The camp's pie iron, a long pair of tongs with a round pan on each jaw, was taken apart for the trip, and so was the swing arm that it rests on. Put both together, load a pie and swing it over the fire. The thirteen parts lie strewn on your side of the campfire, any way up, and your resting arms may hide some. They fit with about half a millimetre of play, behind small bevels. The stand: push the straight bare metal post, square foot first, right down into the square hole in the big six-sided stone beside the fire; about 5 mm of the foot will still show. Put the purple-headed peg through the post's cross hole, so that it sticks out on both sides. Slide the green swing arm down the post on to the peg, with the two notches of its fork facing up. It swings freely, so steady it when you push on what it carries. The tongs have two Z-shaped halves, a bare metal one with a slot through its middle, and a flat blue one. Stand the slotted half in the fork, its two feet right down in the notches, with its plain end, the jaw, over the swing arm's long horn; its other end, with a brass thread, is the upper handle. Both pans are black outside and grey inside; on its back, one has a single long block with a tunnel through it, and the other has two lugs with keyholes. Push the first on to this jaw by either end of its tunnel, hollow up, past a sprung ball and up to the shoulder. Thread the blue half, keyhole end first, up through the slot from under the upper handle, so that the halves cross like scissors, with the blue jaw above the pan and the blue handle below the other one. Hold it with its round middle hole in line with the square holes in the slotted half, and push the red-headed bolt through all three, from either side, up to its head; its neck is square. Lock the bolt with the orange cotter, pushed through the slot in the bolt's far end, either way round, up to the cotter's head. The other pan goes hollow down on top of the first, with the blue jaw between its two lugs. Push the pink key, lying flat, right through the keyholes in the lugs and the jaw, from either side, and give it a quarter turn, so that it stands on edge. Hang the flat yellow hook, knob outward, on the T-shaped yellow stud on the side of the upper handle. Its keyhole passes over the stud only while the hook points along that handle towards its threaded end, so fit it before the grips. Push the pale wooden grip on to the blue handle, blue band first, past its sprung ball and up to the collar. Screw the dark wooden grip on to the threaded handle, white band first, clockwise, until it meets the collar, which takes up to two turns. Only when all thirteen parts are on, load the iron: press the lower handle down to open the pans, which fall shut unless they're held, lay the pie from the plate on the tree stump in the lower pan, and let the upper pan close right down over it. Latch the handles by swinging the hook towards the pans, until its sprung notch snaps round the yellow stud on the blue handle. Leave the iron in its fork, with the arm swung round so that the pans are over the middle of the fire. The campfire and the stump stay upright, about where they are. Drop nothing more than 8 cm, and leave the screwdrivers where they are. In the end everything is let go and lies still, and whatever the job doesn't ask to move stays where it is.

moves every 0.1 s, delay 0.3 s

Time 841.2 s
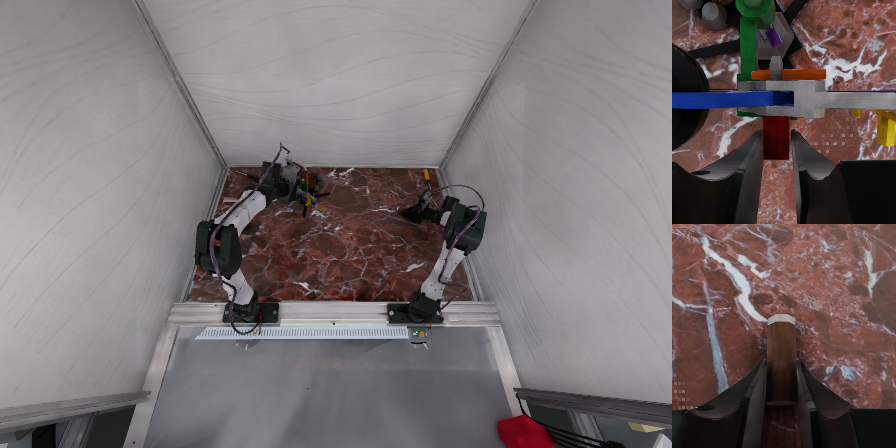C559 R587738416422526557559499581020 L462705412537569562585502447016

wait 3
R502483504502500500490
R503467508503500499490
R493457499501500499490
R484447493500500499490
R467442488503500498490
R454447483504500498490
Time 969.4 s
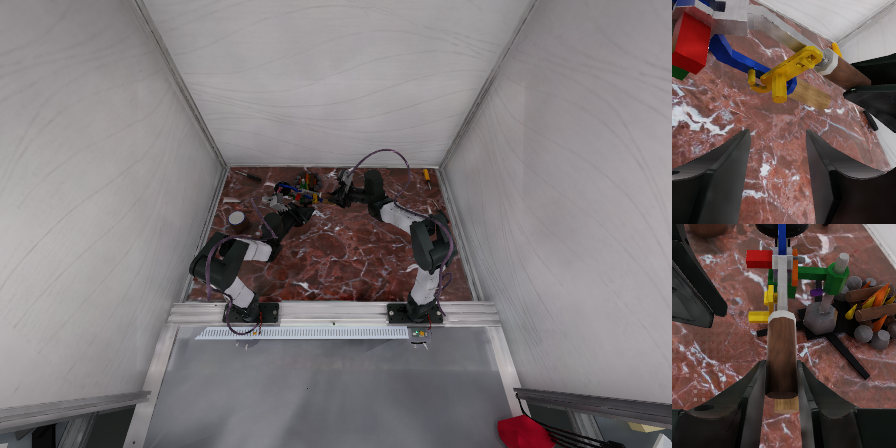C559 R498696405408521532531490595021 L479704396548507588564429471037

hold
hold
hold
hold
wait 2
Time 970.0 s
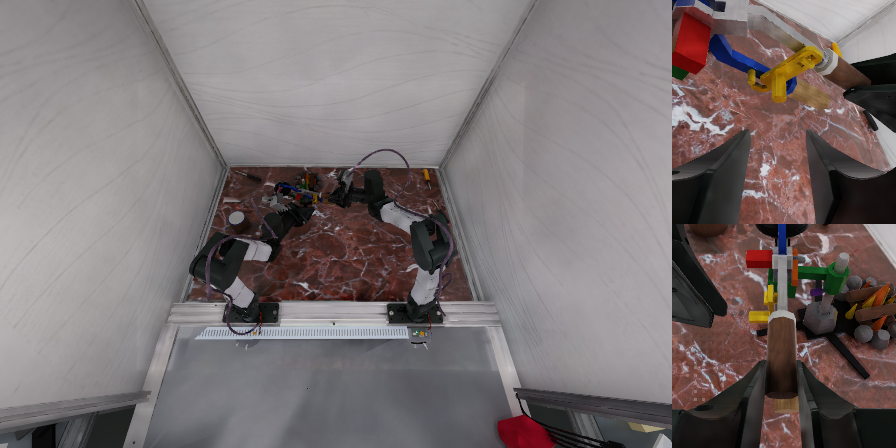C559 R498696405408521532530490595021 L479704396548507588564429471037

L503503506498500501500
L506507511497500502500
L509505517497499501500
L511501521
L510496519500499500500
L509495517
L508497515
L508498515
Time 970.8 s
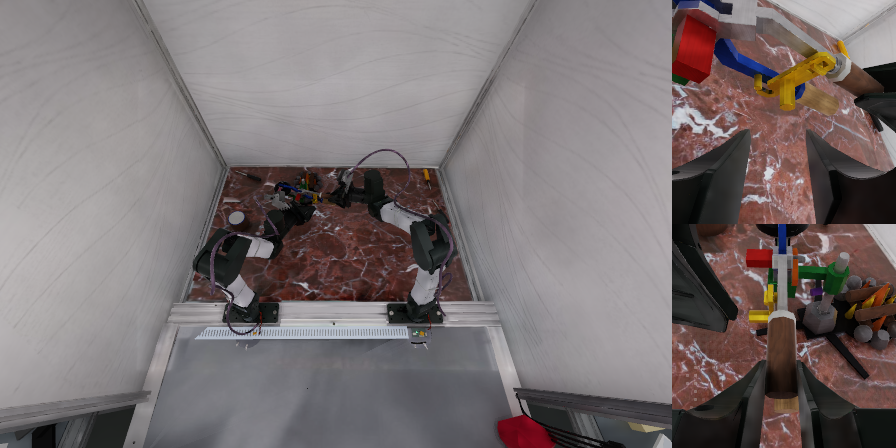C559 R498696405408521532530490595021 L480706399547509588565429473037

L509498515
L509497514501500499500
L509497514
L508498511
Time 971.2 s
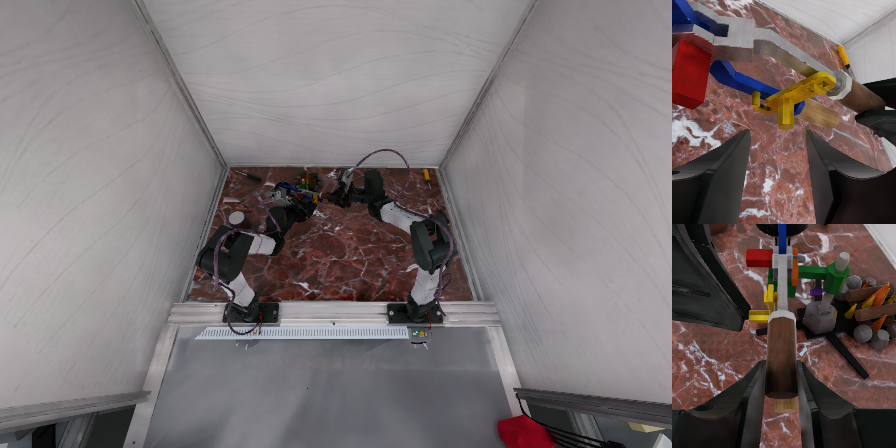C559 R498696405408521532530489595021 L481705402547509588565429473037

L507495509
L506493508
L506493507
L506494507
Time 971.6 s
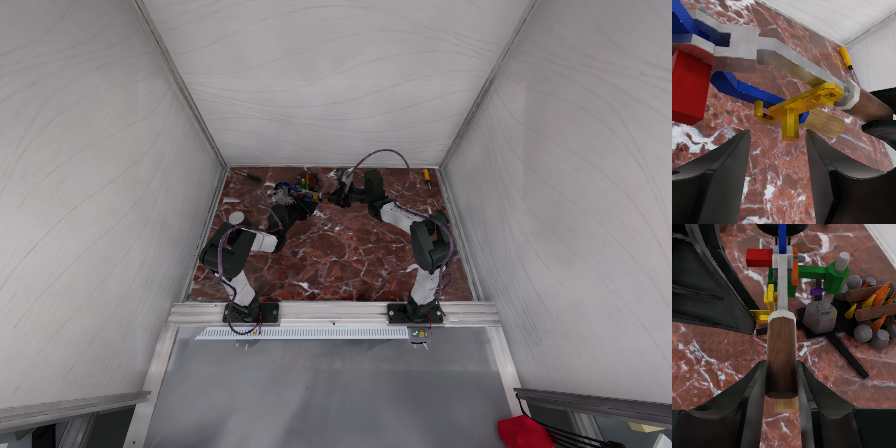C559 R498696405408521532530489595021 L482706404547510588565429473037

L506495507
L505495505
L503498503
hold
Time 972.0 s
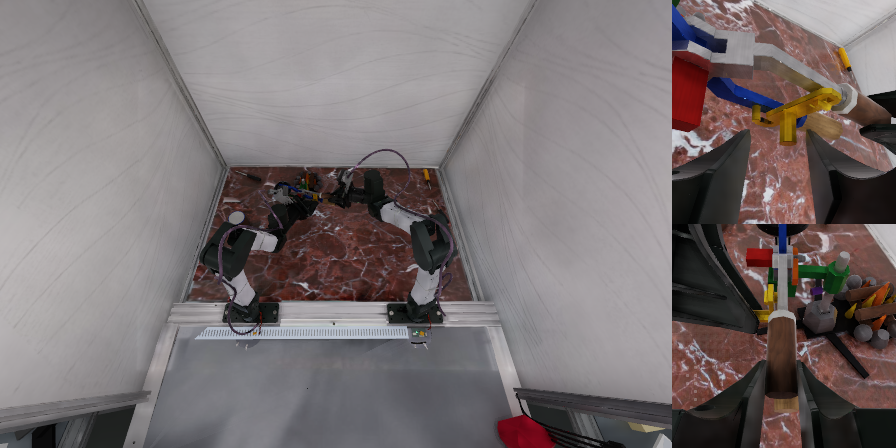C559 R498696405408521532530489595021 L483705405547508588565429472037

hold
hold
hold
hold
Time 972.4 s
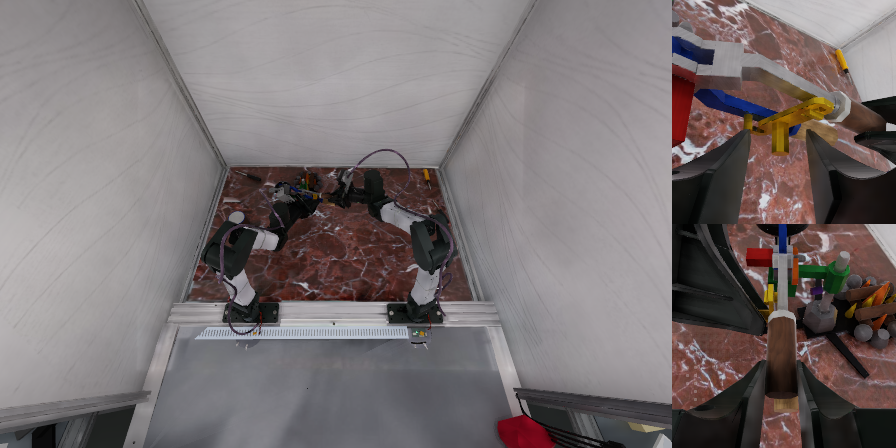C559 R498696405408521532530490595021 L484705406547508588564429472037

L500499500500499500463
L500499500500499500463
L500499500500500500476
L500500500500500500489
L500500500500500500489
L500500499500500500489
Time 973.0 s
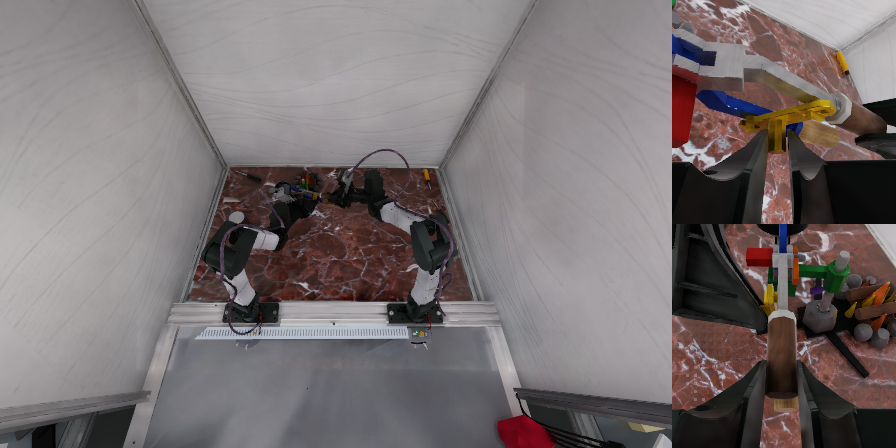C559 R499696405408522532530490595021 L484705406547508588565429472011

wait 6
L499497500502500502490
L498494500503500505490
L498491500505500507490
L497490500505500508490
L497490500506499510490
L496490500506499513490
L496490500507499513490
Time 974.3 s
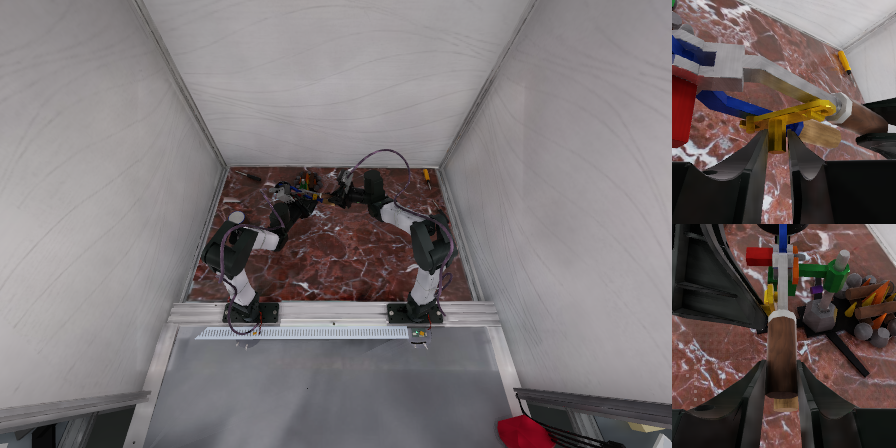C559 R499696405408522532531490595021 L484705406546508588566430472011

L496490500507499514490
L497489500507499513490
L497489500506499513490
L497493500504500510490
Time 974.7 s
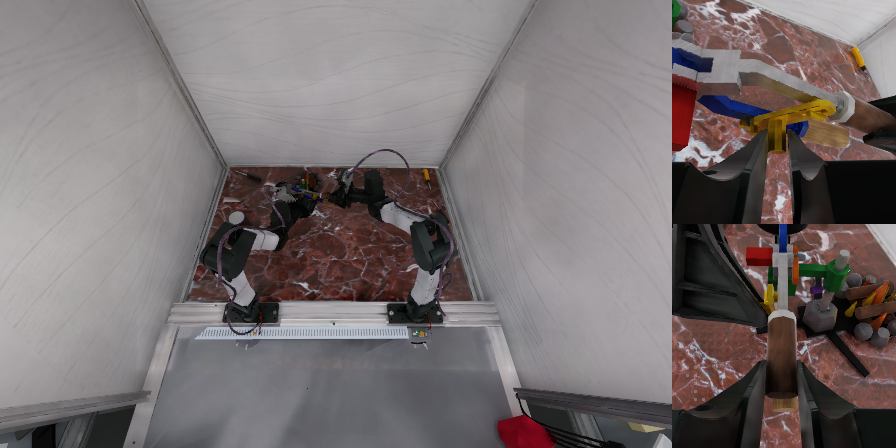C559 R499696405408522532531490595021 L483705406545509589572437470011

L498496500503500507490
L498499501502500505490
L498499501501500504490
L498499501501500504490
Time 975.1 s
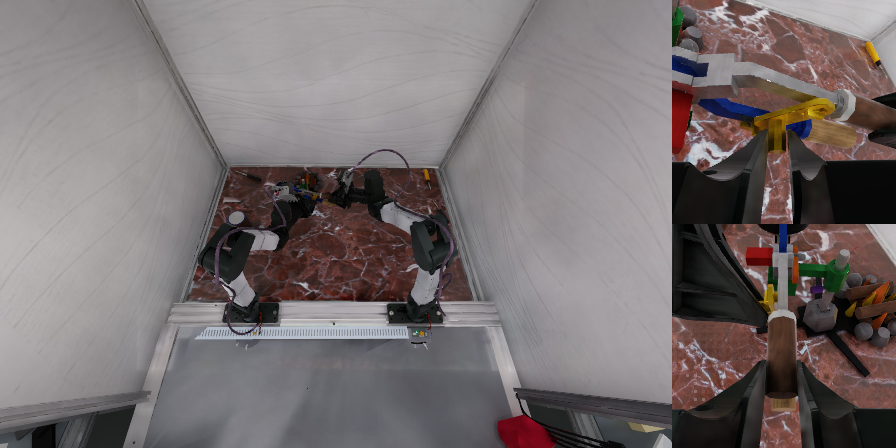C559 R499696405408522532531490595021 L483704406543511590577444470011

L498499501501500504490
L498499501501500504490
L498499501501500504490
L498499500501500504490
L498499500501500503490
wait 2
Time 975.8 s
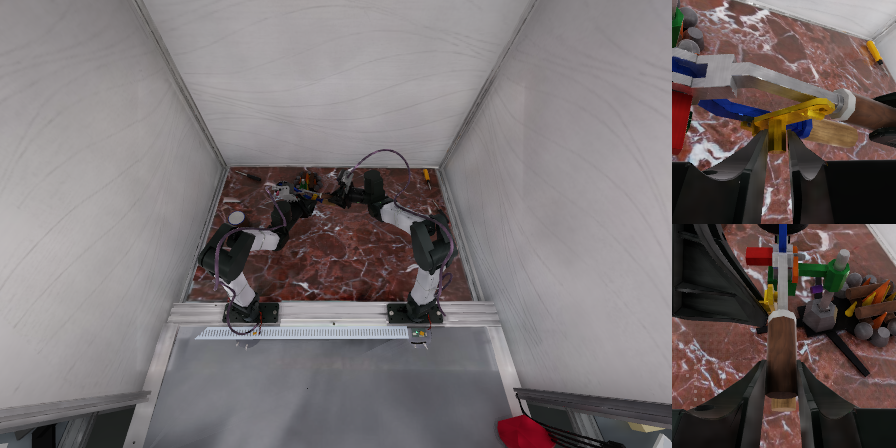C559 R499697405408522532531490595021 L483704406543511589577445470011

hold
hold
L500500500500500500514
L500501500500500500510
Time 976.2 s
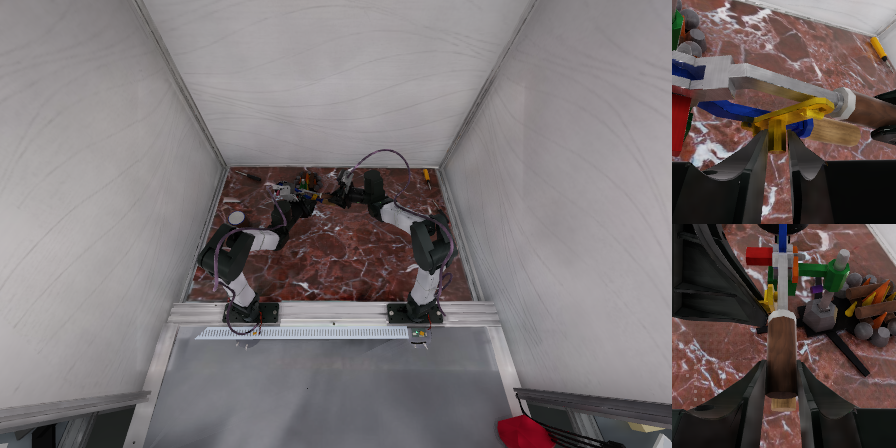C559 R499697405408522532531490595021 L483704406543512589579447469011

L500501500499500499509
L501499500
L502497500
L502495500501501497500
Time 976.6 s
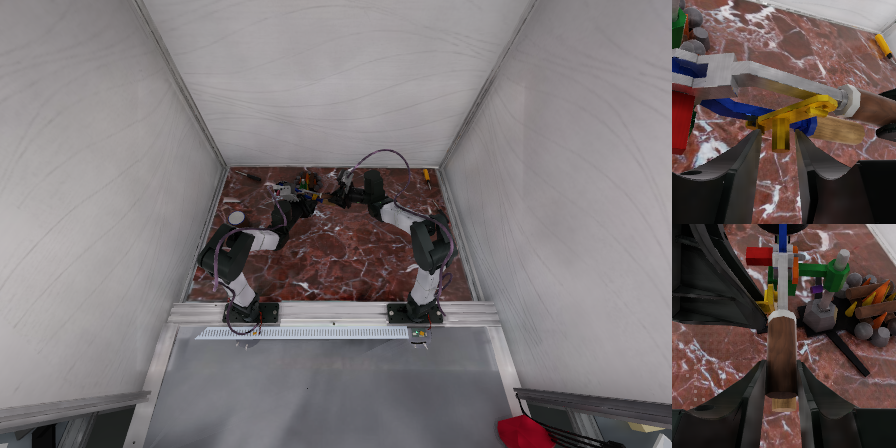C559 R499697405408522532531490595021 L483705406543513589580449469022

L502494500501501497500
L503494500501501497500
L502494500501501497500
L502494500501501497500
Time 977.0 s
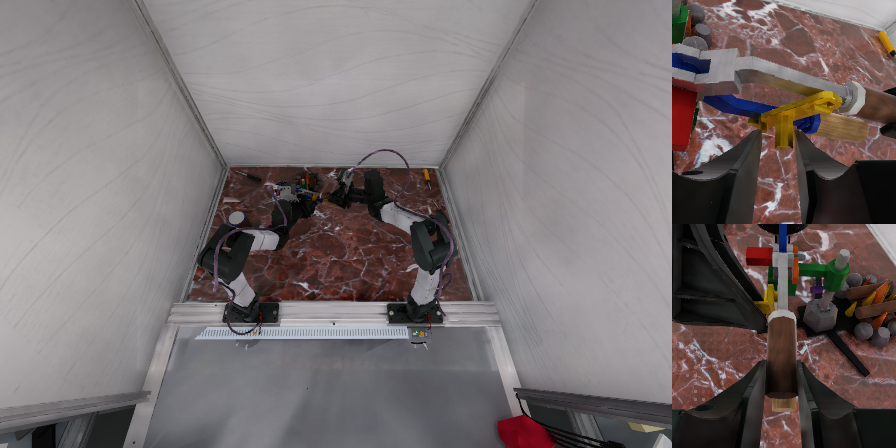C559 R499696405408522532531490595021 L483706406543514589580449470021

L502494500501501497500
L502495500501501497500
L502494500501500497500
L502495501
L501495501
L501496500
L501497500
hold
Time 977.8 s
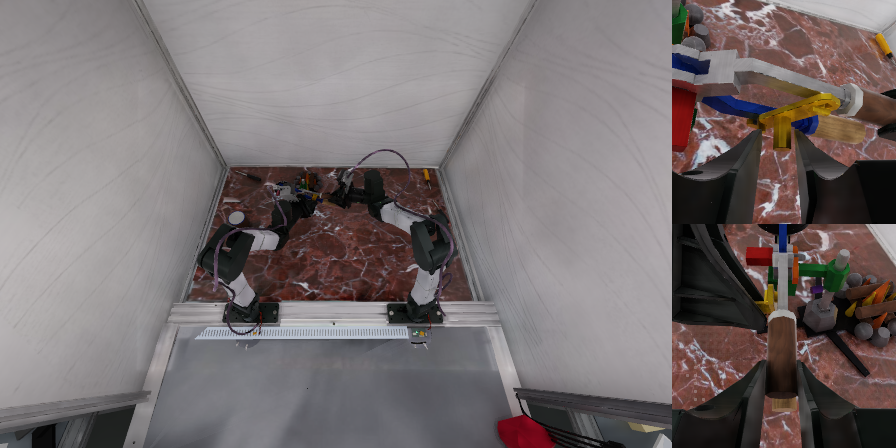C559 R499696405408522532531490595021 L483705406543513589579447470021

hold
hold
L496502491
L492504482499500501500
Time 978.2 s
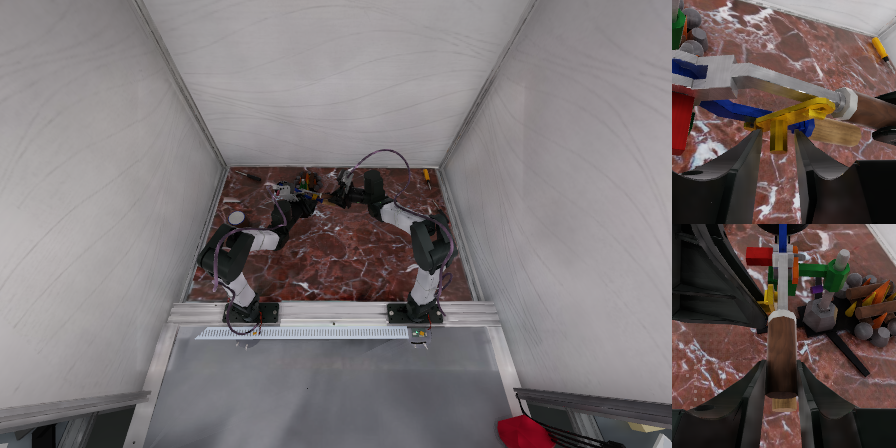C559 R499696405408522532531490595021 L483705406543512590579447470021

L491506482
L489512478498501503500
L489517480497502504500
L490520482496502505500
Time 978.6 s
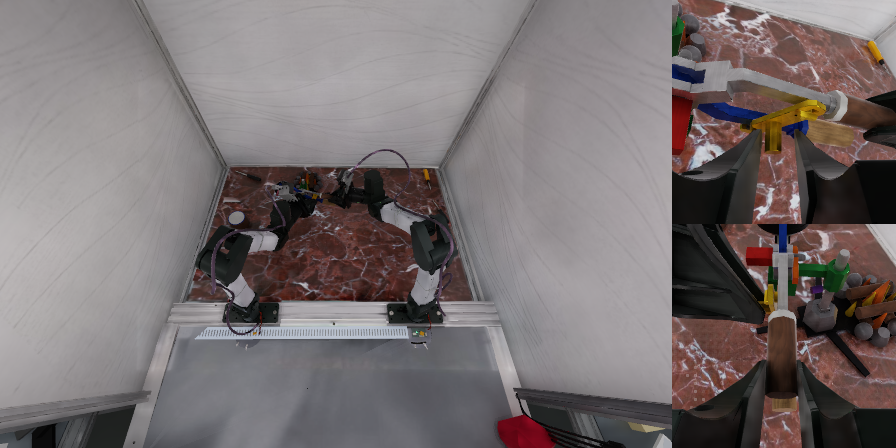C559 R499696405408522532531490595021 L482702405543510590578447468021

L490517483496502505500
L490516484497501505500
L489520483496501505500
L489524485495500505500
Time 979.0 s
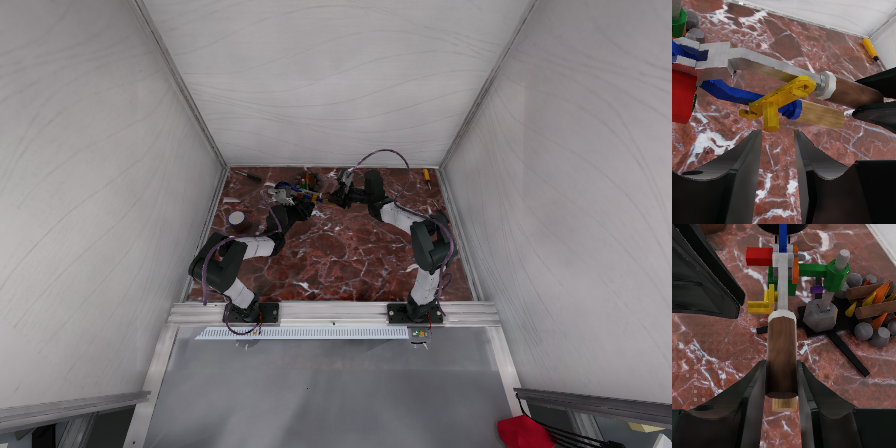C559 R499696405408522532531490595021 L481701401544509589578446467021

L494520493495500504500
L497516500496499503500
L497515501496499503500
L497515500496499503500
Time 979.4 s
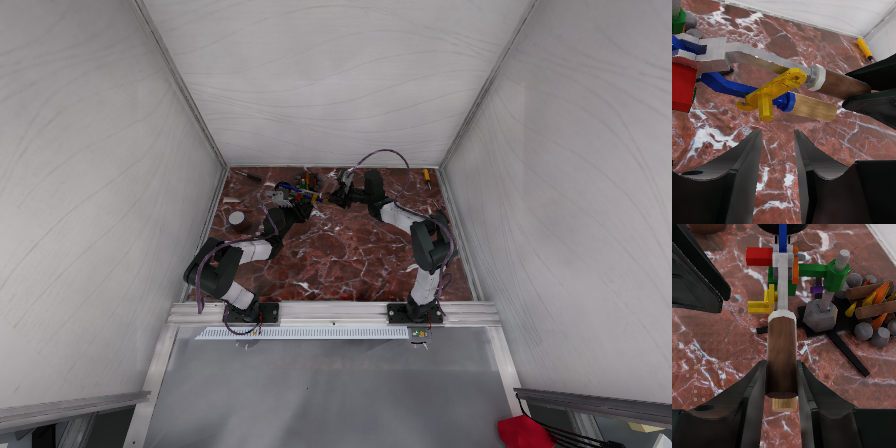C559 R499696405408522532531490595021 L479700398544508589577447466021

L498515500496499503500
L498515500496499503500
L498515500496499503500
L498515500496499503500
L498515500496499503500
L498514500496499502500
L498513500497499502500
L498511500497499502500
L499507500
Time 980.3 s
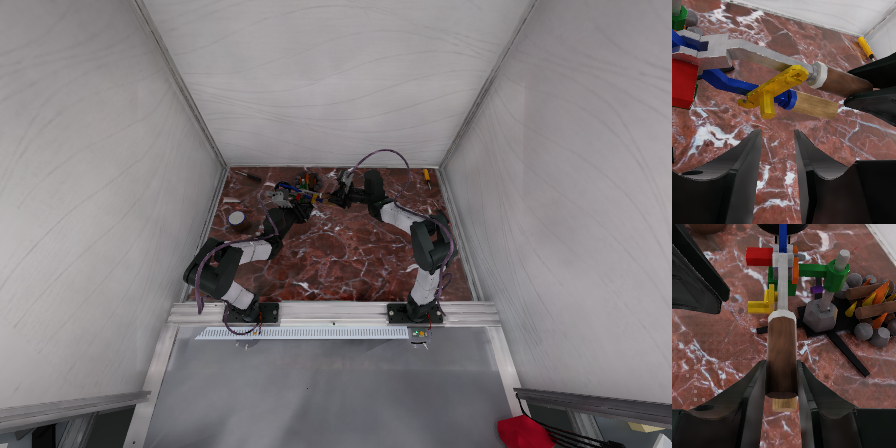C559 R499696405408522532531490595021 L479700397544508589578447467021

L499504499
hold
hold
hold
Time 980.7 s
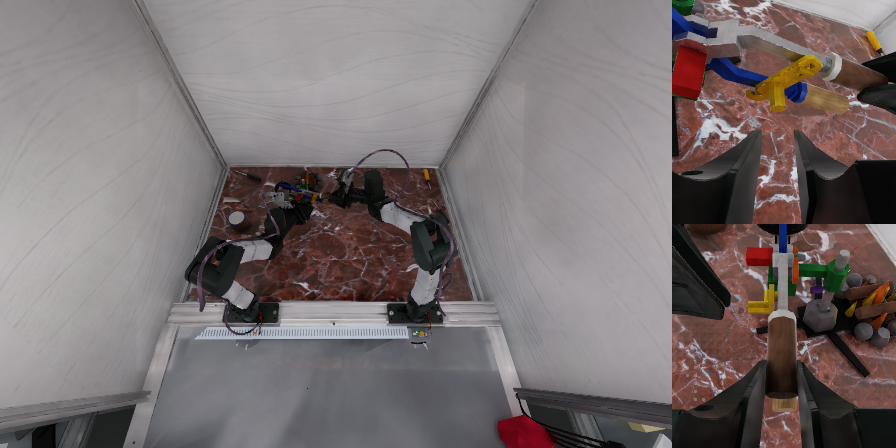C559 R499696405408522532531490595021 L479703398543512589579447469021

L495494497500501502500
L489488495500501504500
L485486492498501506500
L481481490498500506500
L480482487496501506500
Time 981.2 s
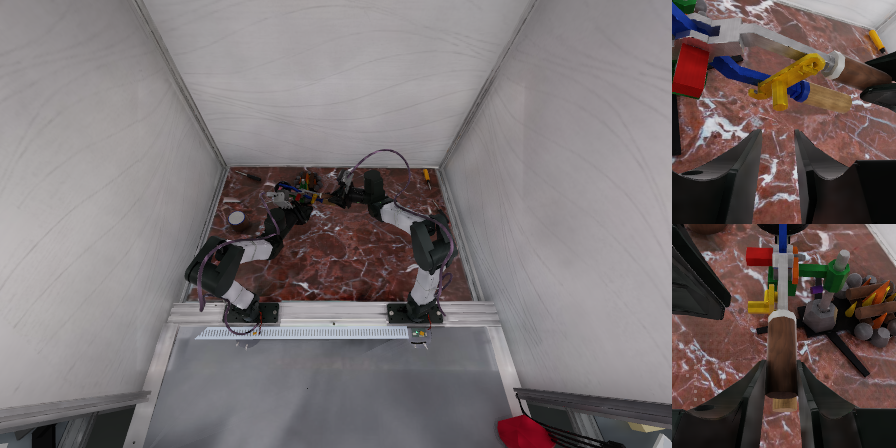C559 R499696405408522532531490595021 L478704397543513589580448470021

L480487485494501507500
L477489483492501508500
L475487482491501508500
L473486480490501509500
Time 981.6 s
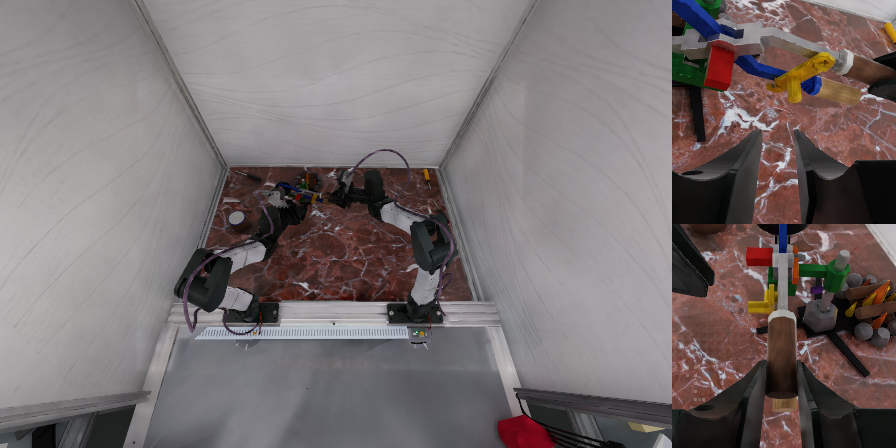C559 R499696405408522532531490595021 L473701395540519590583452473021

L472487478489500510500
L471489475487500511500
L470492472486501511500
L467493471485500512500
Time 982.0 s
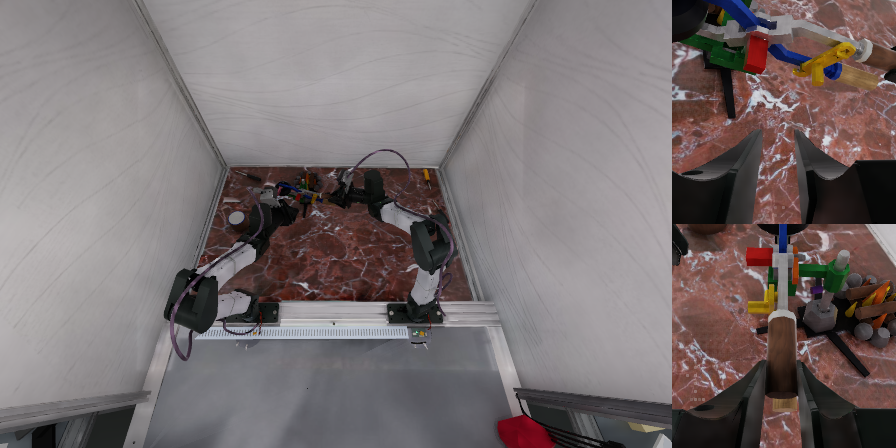C559 R499696405408522532531490595021 L464697390536529589588457478021

L465493469484500512500
L464492466483500513500
L464491464483501513500
L475494470487502509500
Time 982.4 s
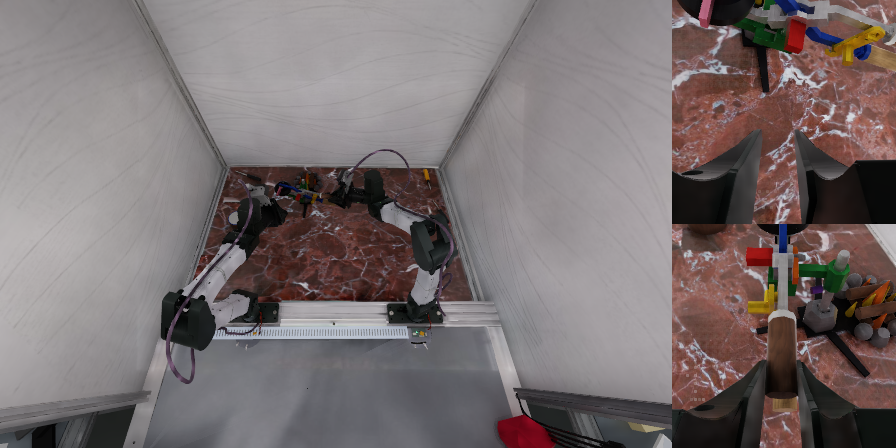C559 R499696405408522532531490595021 L454694385529542586593465486021

L479498473488502508500
L482501476488501507500
L478498478488500508500
L475494481489499508500
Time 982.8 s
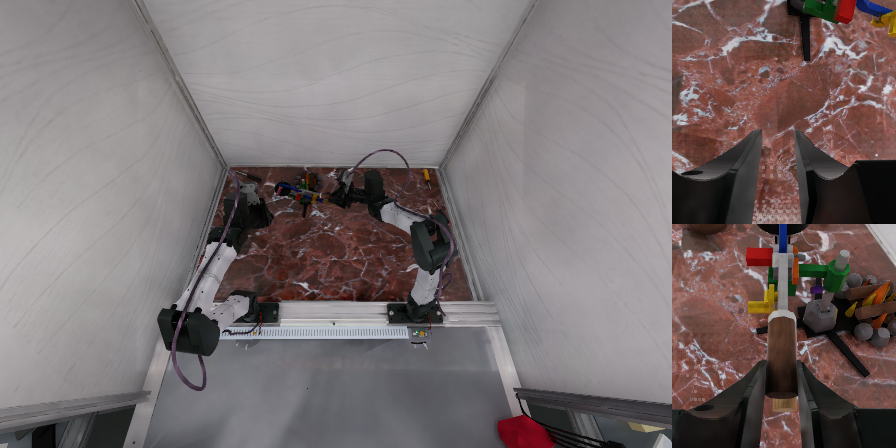C559 R499696405408522532531490595021 L443692378520558579597477493021

L470492477488498510500
L469493474487498510500
L471493473487499510500
L479495478490500507500
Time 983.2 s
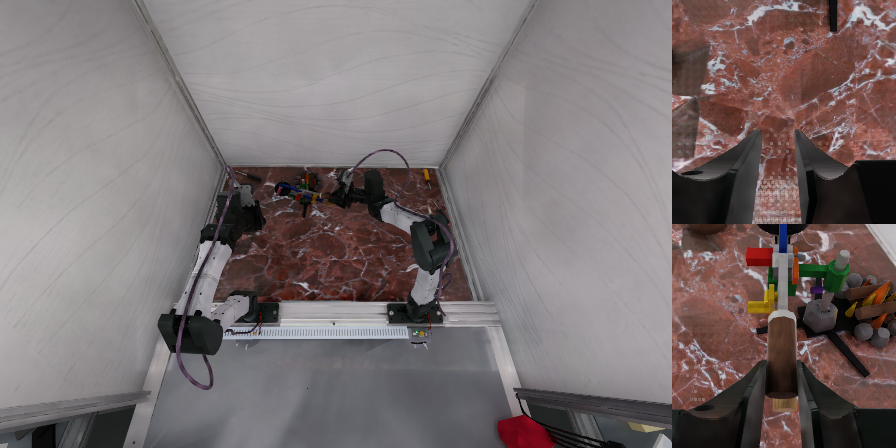C559 R499696405408522532531490595021 L436690373513567573599484496021

L483497480490500506500
L485497482491500505500
L485495484492499505500
L486494486494499504500
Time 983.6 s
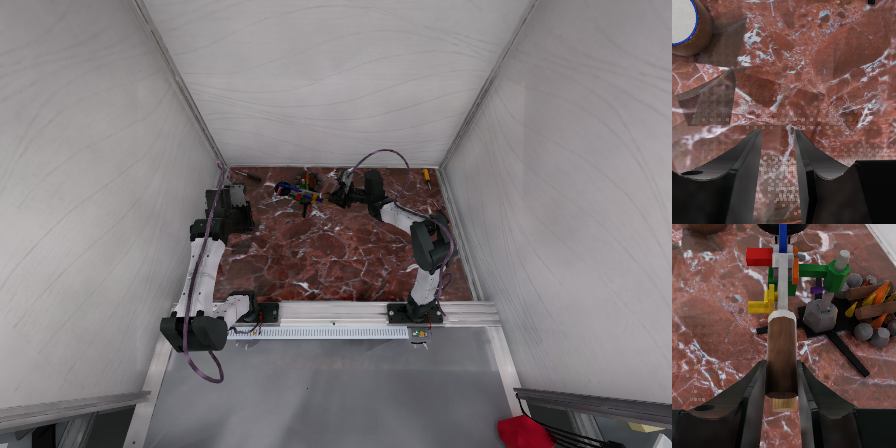C559 R499696405408522532531490595021 L429688368507573568600492499021

L489494488495499503500
L492495490496499502500
L493495491497499501500
L494495491497499501500
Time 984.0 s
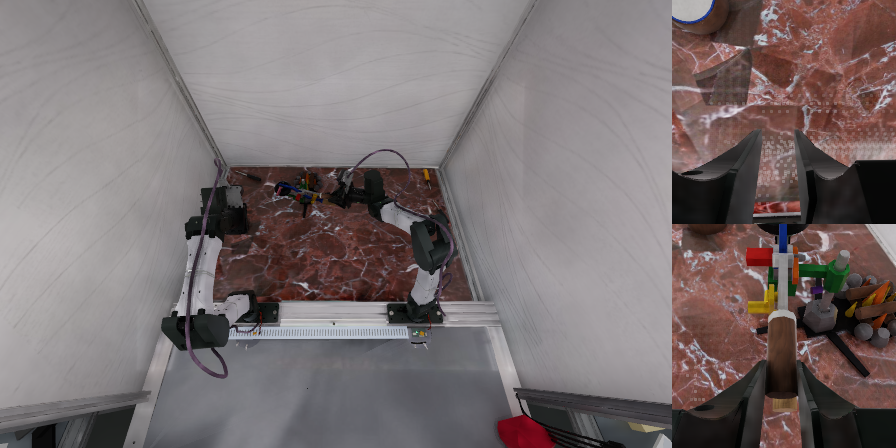C559 R499696405408522532531490595021 L425688365503578562600497500021

L493494490496499501500
L494493490497499501500
L495494493
L497496494
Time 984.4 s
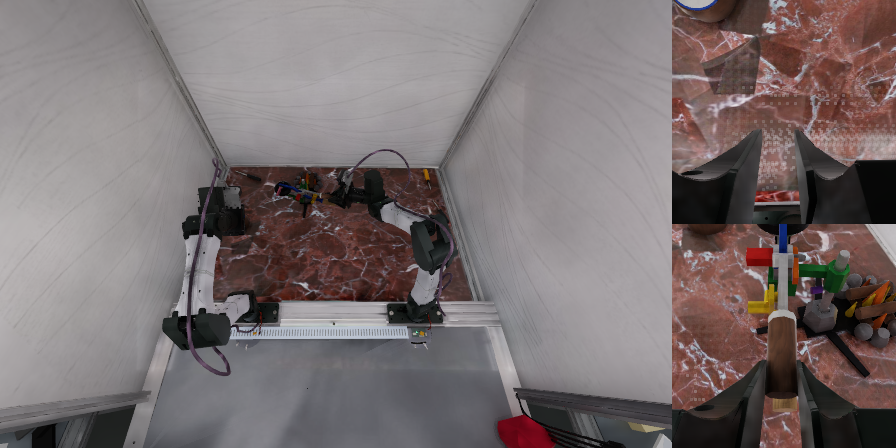C559 R499696405408522532531490595021 L423688363501580559600499500021

L498496495
L499495497
L499495497
L499495498
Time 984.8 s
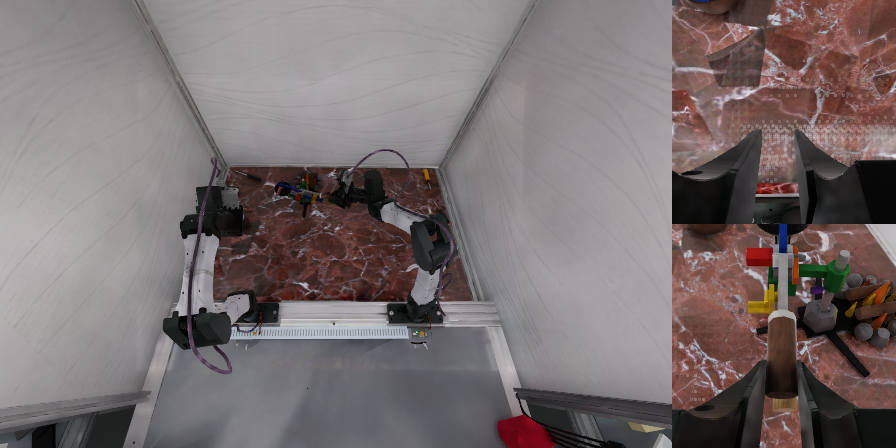C559 R499696405408522532531490595021 L422687361500582558600500500021

L499495498
L499497499
L500498499
hold
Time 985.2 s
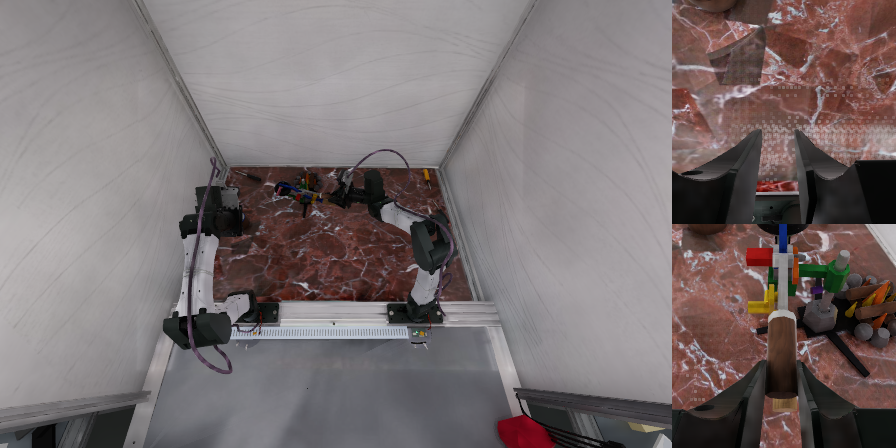C559 R499696405408522532531490595021 L421687361500582557600500500021

R500502499500500499514
R501505498499499498500
R498504492499504499500
R496504487499510500491
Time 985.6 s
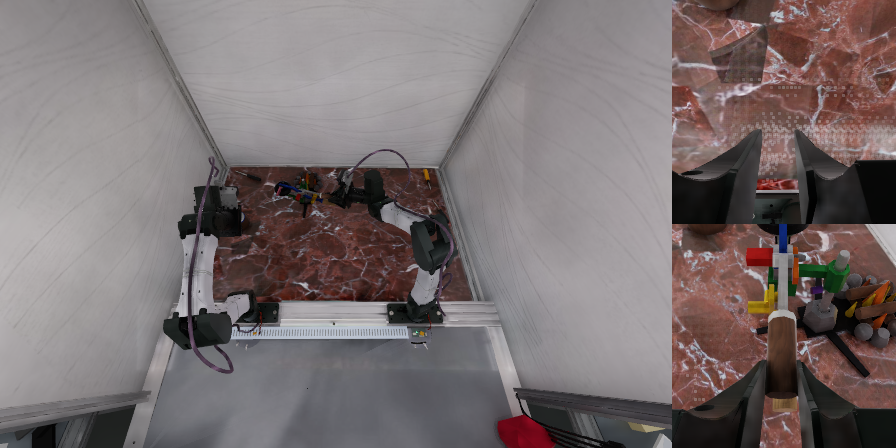C559 R499696405408522532531490595021 L421686360499582557600500501021

R491504484499516500489
R487502482499520500492
R484501485498524500500
R485501489498527501500
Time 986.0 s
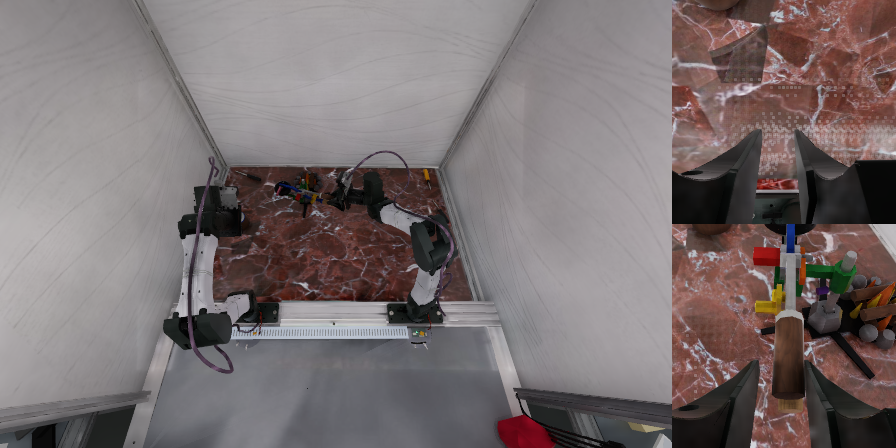C559 R497697402408521533531489594028 L421686360499582557600500501021

R484507491498529500500
R483512493497530499500
R481507496498531499500
R481502500498532500500
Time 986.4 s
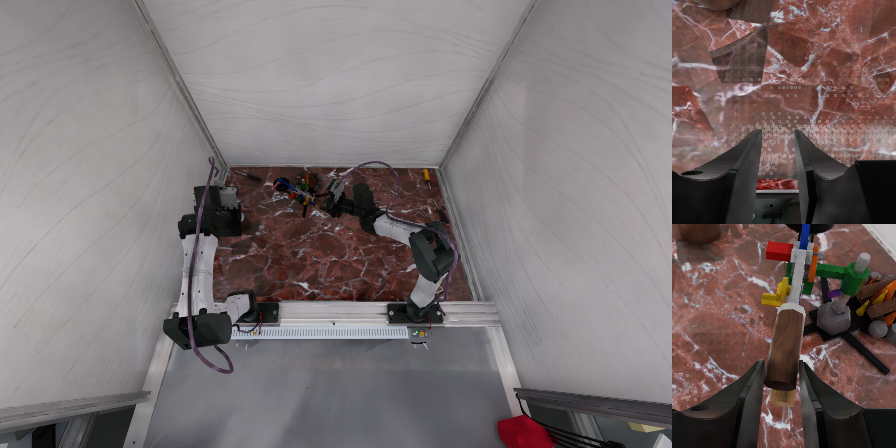C559 R490697396414522546545489589024 L421686360499582557600500501021

R479501501499531500500
R479502503499530501500
R491503506499525500500
R495503507499523501500
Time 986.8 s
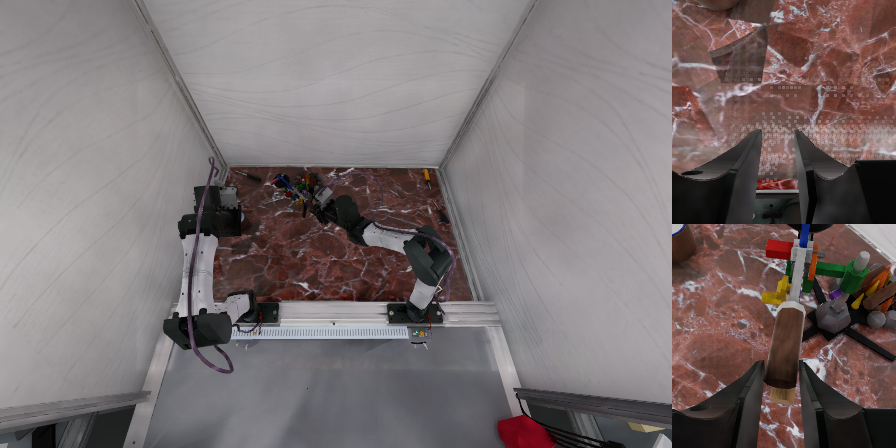C559 R480697392428522566565488575024 L421686360499582557600500501021

R497503507500522500500
R495503507500521500500
R495503506500519500500
R498503506500518500500
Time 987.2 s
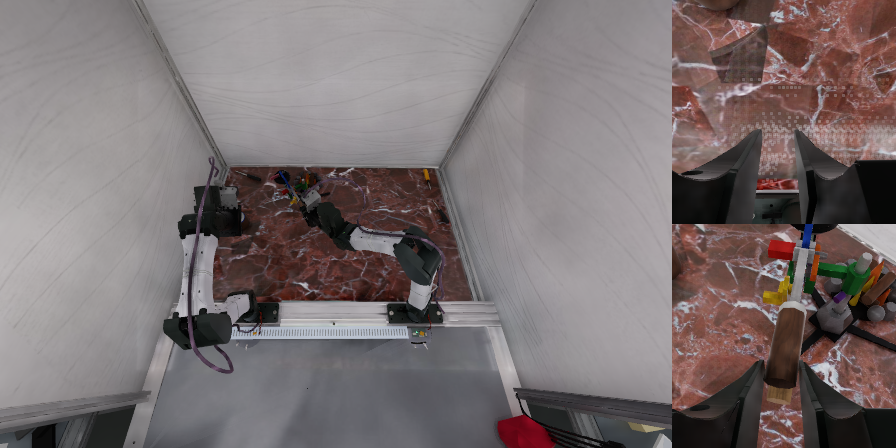C559 R474697391438522575575489565024 L421686360499582557600500501021

R500503506500517500500
R501503506500516500500
R503501506501513501500
R504499506502511502500
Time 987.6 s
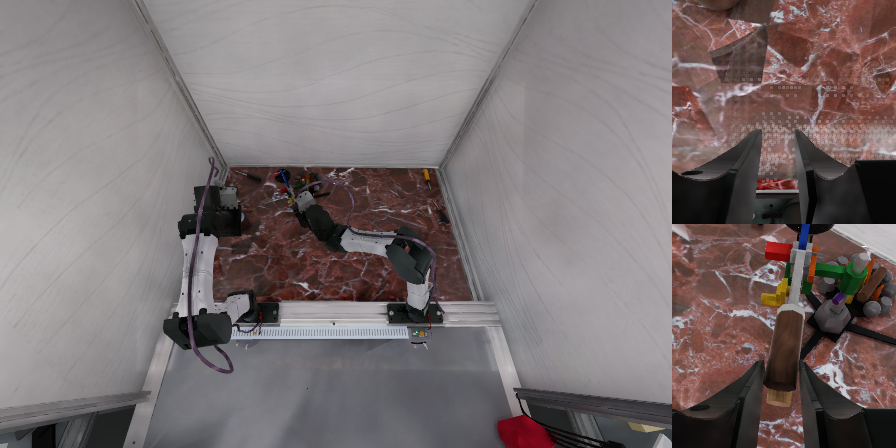C559 R470697391446522582582489557024 L421686360499582557600500501021

R505500504502509501500
R504500504502508501500
R503500503502507501500
R503500503501507501500
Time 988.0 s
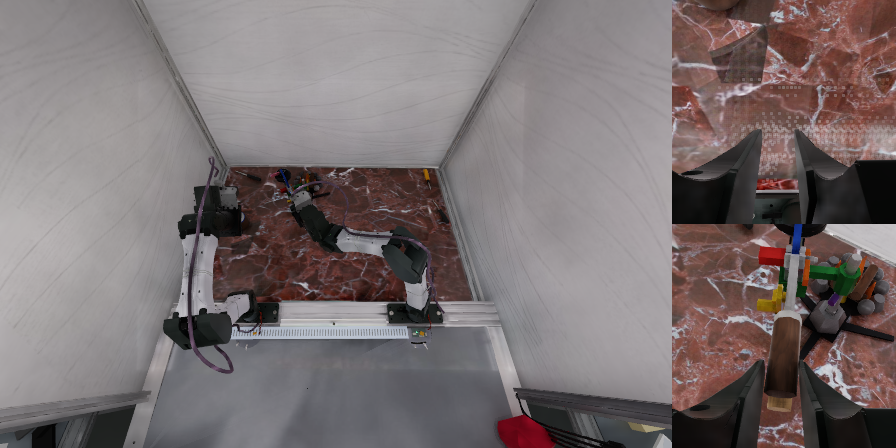C559 R469696392452521585585489551024 L421686360499582557600500501021

R503500503501507501500
R503500503501507502500
R504502503501506501500
R504502503501505501500
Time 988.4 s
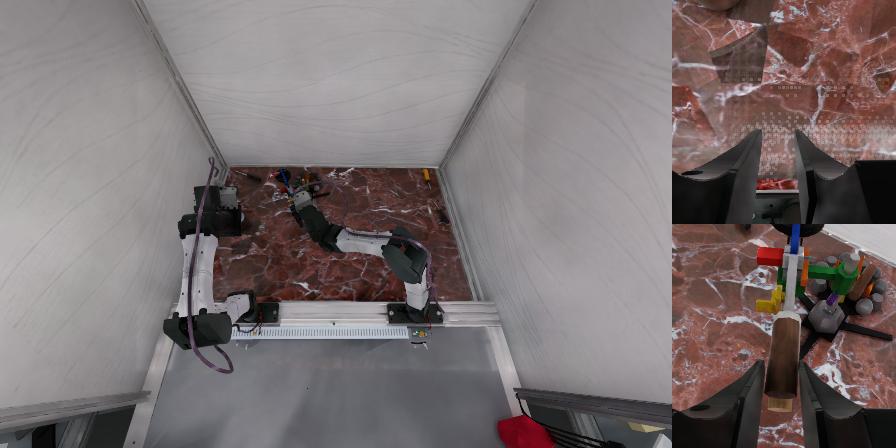C559 R469696392452521585586489551024 L421686360499582557600500501021

R504501502501503500500
R503501501
R502500500
hold
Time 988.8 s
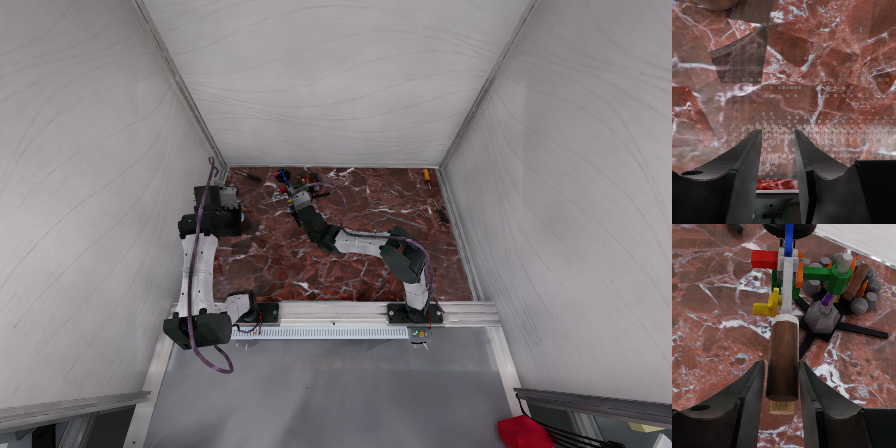C559 R469696393456520588588489547024 L421686360499582557600500501021

R501502500
R501502499
R501502500
R501502499
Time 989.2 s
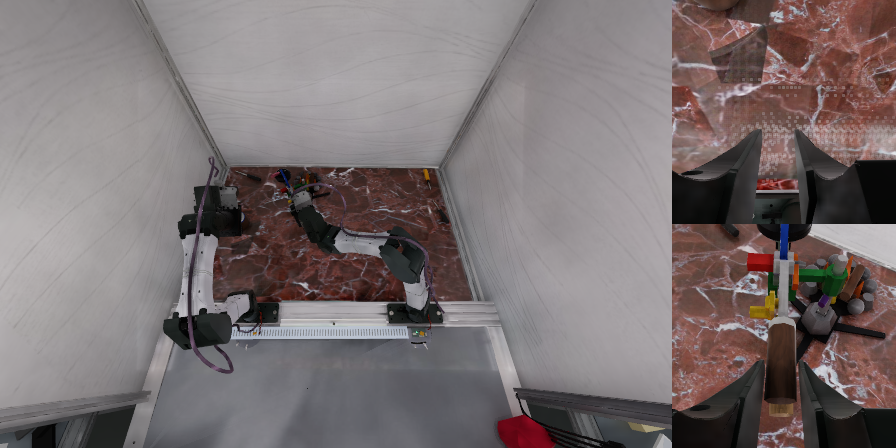C559 R470696393457519588589489545024 L421686360499582557600500501021

R501502499
R501502499
R501502500
R501502499
R501502499
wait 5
R500499500500500500516
